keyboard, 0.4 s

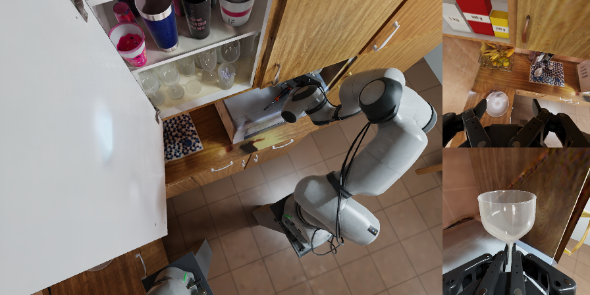R 448 1142 672, 46 38 80, 87 -1 -50, 10. L -547 741 -86, -22 87 43, 87 -2 50, 89. Camera 1497, 0 97 25, 100 0 0

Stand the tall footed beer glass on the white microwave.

R> r2 s1 z41
